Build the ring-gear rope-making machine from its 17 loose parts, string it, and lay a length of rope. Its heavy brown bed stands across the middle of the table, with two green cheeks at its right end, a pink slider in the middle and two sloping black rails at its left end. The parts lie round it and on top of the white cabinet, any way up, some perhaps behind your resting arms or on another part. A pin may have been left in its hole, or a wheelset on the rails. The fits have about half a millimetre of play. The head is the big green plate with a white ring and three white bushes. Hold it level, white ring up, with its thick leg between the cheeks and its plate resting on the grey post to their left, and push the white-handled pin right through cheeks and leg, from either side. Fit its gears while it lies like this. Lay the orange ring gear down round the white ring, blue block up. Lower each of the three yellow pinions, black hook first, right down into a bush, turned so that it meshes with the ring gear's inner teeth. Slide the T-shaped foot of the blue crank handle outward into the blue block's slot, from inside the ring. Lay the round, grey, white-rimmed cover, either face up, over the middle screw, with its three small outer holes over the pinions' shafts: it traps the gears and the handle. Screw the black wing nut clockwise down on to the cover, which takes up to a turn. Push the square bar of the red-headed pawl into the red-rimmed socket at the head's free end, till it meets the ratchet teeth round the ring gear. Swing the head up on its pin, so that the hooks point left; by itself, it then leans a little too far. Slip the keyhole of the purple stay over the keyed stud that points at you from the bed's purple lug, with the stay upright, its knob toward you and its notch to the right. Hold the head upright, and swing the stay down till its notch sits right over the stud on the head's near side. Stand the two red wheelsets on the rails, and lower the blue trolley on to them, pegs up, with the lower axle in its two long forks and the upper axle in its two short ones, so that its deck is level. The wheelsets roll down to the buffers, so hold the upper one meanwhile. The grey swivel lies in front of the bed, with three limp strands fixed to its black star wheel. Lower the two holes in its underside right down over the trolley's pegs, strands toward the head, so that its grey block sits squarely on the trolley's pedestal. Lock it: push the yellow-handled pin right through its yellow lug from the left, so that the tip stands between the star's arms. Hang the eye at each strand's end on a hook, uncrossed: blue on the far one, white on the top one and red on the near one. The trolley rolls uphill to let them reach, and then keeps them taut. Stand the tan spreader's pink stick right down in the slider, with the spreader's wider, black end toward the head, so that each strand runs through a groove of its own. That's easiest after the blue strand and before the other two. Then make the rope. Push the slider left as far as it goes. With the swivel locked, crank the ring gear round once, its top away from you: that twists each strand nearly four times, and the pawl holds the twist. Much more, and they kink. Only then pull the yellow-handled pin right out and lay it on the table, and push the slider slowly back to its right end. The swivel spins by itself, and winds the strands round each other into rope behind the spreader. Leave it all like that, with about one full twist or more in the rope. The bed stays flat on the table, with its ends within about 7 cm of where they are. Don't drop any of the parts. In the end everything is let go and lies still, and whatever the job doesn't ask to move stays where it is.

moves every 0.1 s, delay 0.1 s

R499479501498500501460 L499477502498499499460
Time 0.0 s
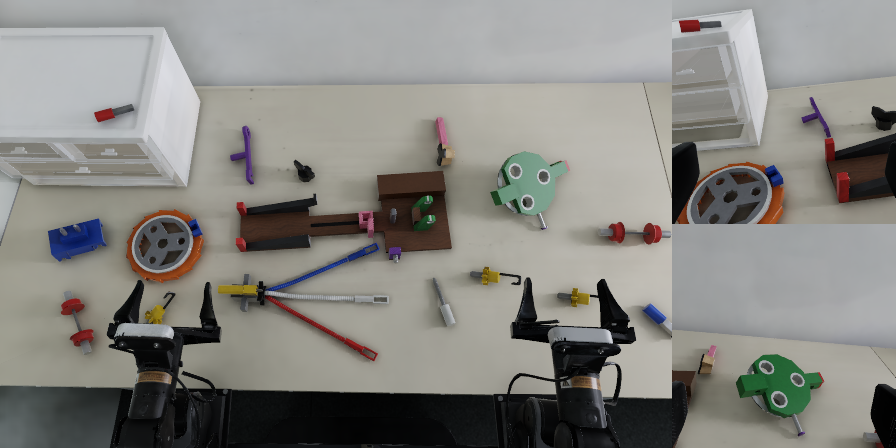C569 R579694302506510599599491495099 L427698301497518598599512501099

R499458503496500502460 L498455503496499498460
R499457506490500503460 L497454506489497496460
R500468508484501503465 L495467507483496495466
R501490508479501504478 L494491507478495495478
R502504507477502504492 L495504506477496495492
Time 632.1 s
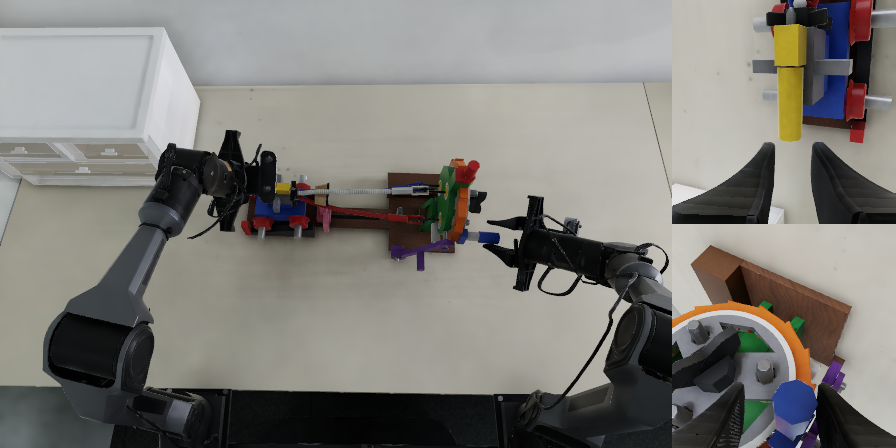C569 R560724332435561545490551415037 L450707349512592537495537407019

R496503495
R496502496
R497501497
hold
hold
R500500500500500500494
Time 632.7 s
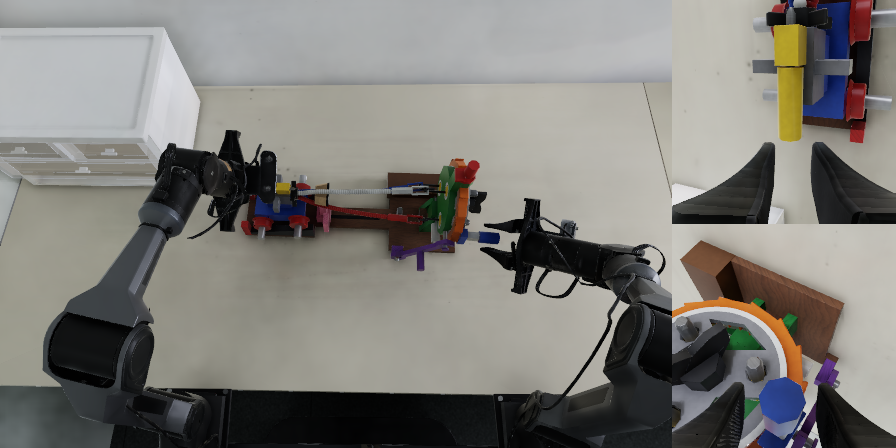C569 R559725331434561543491551414037 L450707349512592537495537407019

R500500500500500500494
R500499500500500500488
R500499500500500500488
R500500500500500500488
R500500500500500500488
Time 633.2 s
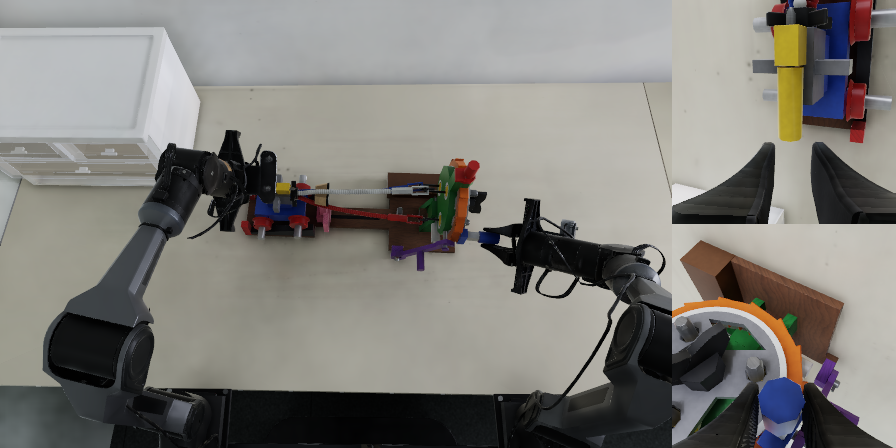C569 R559725331434561543491551414022 L450707349512592537495537407019

R500500500500500500488
R500500500500500500494
R500500500500500500494
R500500500500500500494
R500500500500500500504
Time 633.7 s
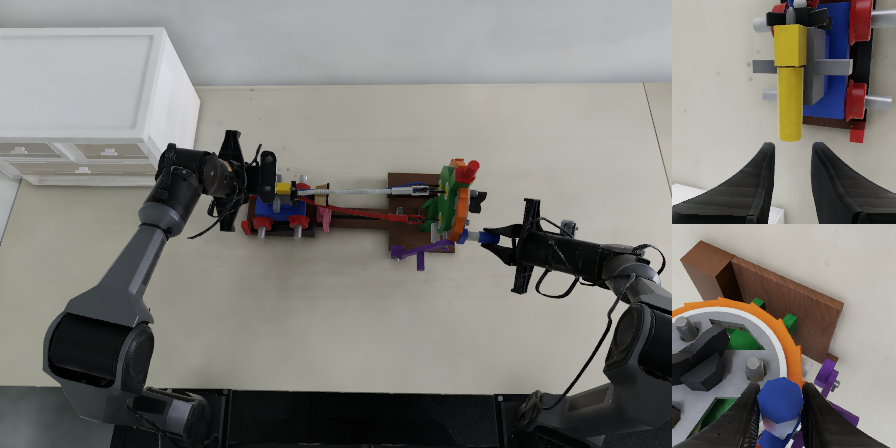C569 R559725331434561543491551414021 L450707349512592537495537407019

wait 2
R501490502
R502481504
R502474508
R502469511
R502468515
R503468519
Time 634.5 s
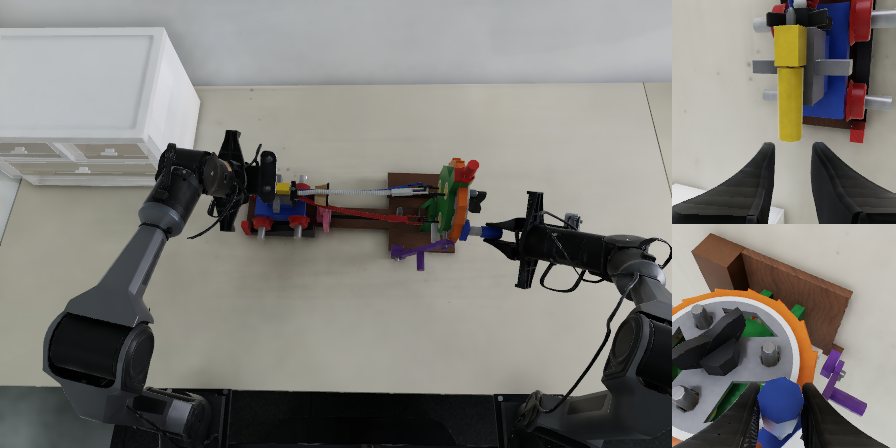C569 R560719332434562542492549413021 L450707349512592537495537407019

R504471524
R504474527
R505479529
R504484529
R504490529
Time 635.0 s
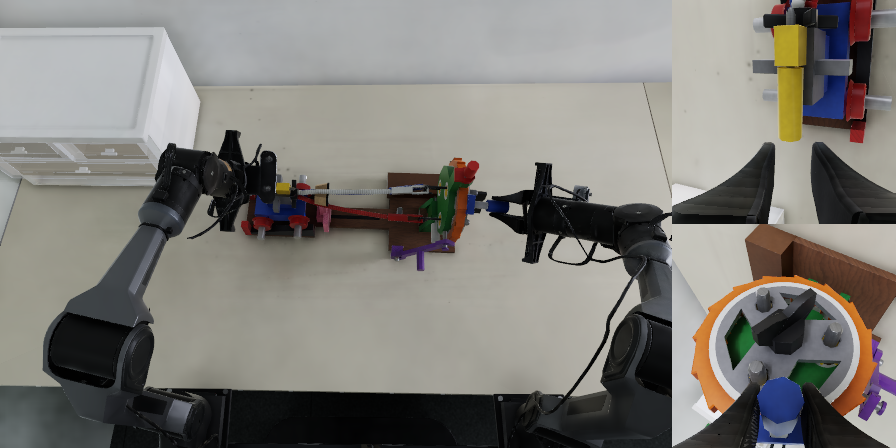C569 R561710341434561543492551414021 L450707349512592537495537407019

R504493530
R503497530
R503501529
R503504527
R503506524
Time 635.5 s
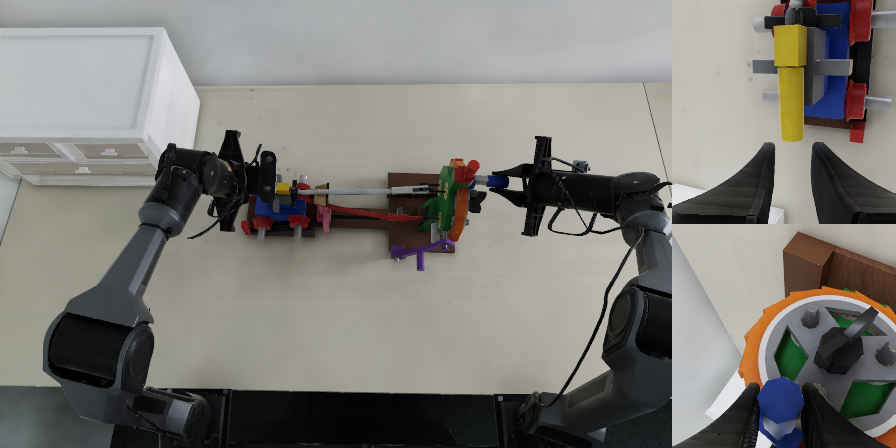C569 R561709352433561543491550414021 L450707349512592537495537407018

R503506521
R503504515
R502504512
R502504511
R502505511
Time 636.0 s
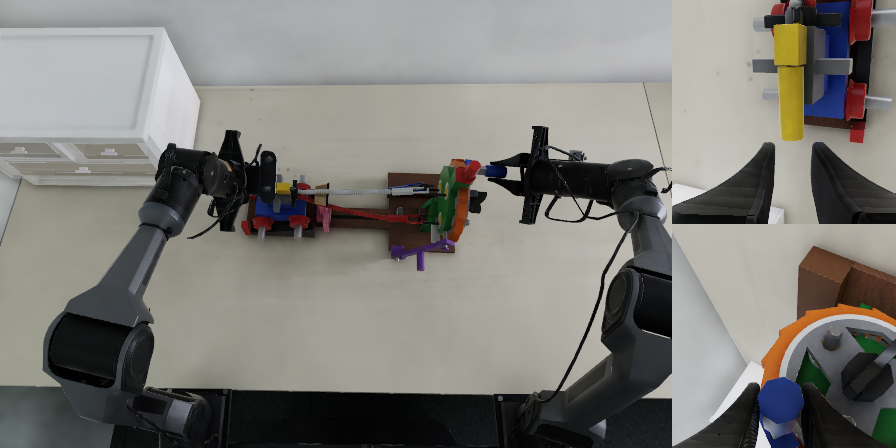C569 R562711358433561542491550414021 L450707349512592537495537407018

R502505511
R502505511
R502506511
R502504509
R502502507
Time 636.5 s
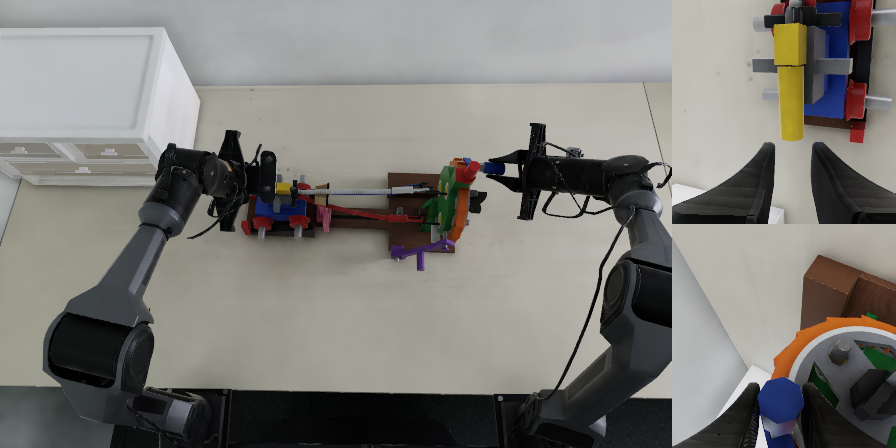C569 R562713361433562542491549414021 L450707349512592537495537407018

R502500506
R502500505
R502500504
R502499503
R501499503
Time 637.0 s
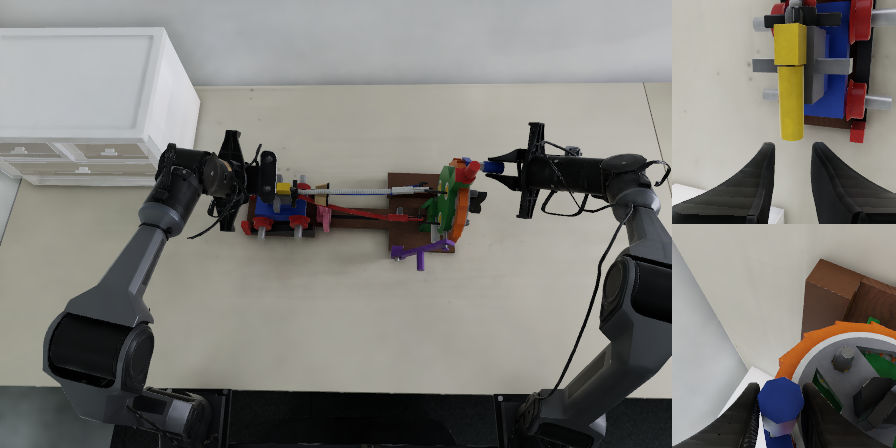C569 R562714362433562542491550414021 L450707349512592537495537407018

R501498502
R501498502
R501498501
R500498501
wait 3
R500506506
R500514511
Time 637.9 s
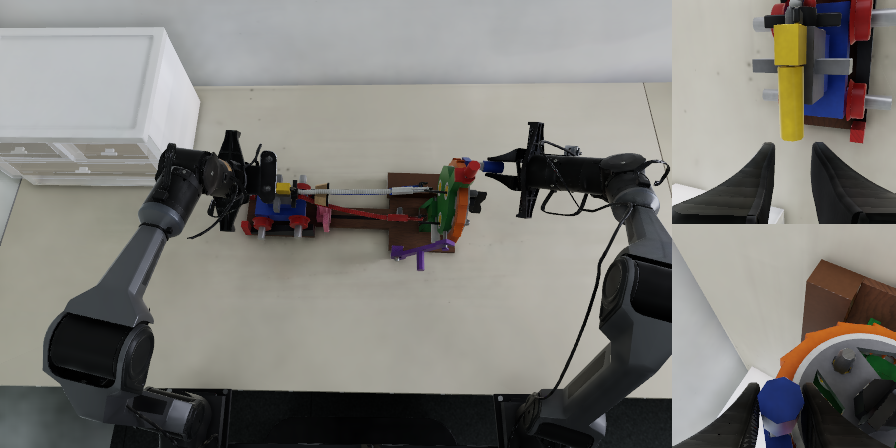C569 R562714362434562542492550414021 L450707349512592537495537407018

R499521513
R499525513
R499527509
R498528505
R498529501
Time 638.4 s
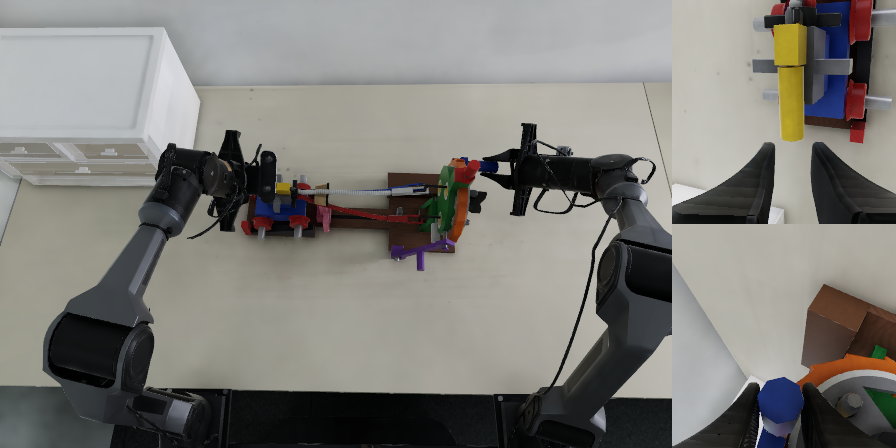C569 R561722366433562542492550414021 L450707349512592537495537407018

R498530498
R498531493
R498532490
R497531485
R497530482
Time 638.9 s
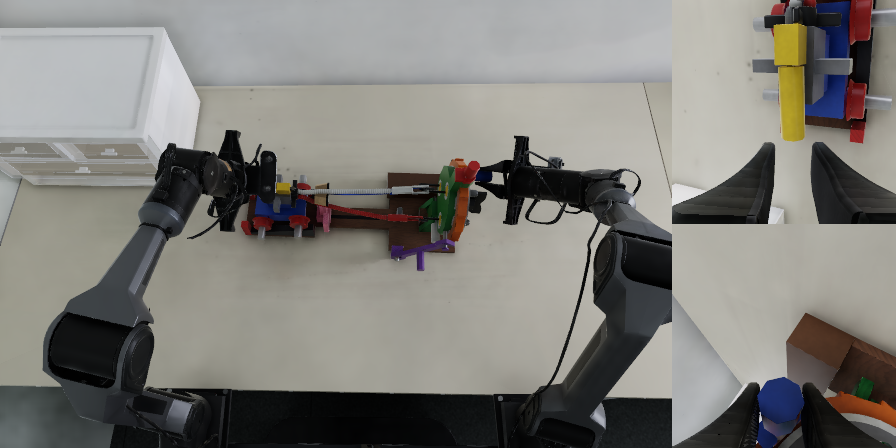C569 R561732365433561543492552415021 L450707349512592537495537407018

R497529477
R497528474
R496526469
R495523466
R495518463
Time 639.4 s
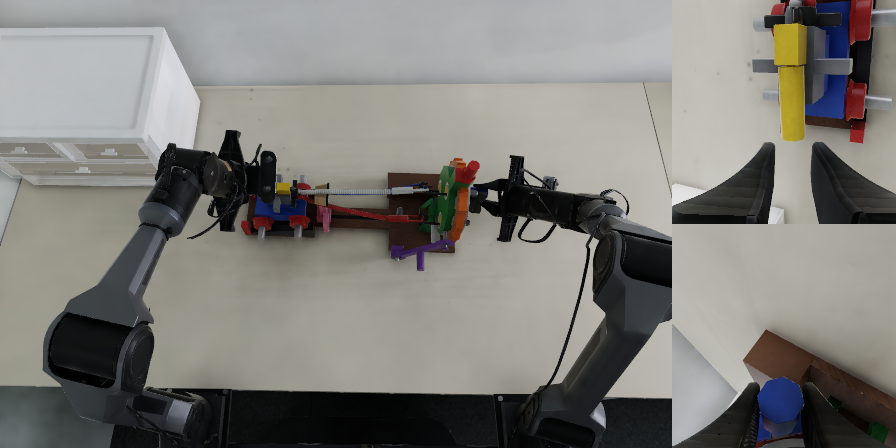C569 R560740359435561546489552415021 L450707349512592537495537407018

R496513462
R496507462
R496502462
R496497463
R496493463
